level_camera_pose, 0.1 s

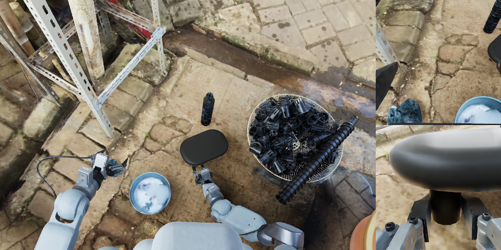R 50 1460 415, -39 34 86, 91 0 41, 31. L -279 1140 359, 28 58 76, 94 -2 -33, 101. Camera 1519, 1 92 39, 100 -1 0
R512865354461534586591500541031 L430785340528558576594498467101

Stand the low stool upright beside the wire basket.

R512866354461533586591500541000
